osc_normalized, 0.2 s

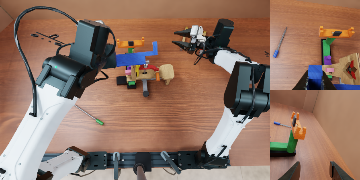R 501 -151 171, 29 95 -8, 92 -25 31, 38. L 352 129 307, 67 -5 -74, 3 -99 10, 14. Camera 62 30 787, 31 0 -95, -1 -100 0

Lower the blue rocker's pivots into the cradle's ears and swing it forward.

[0.000, 0.000, 0.000, 0.000, 0.000, 0.000, 0.19, 0.165, 0.056, 0.011, 0.040, -0.084, 0.024, 1.00]
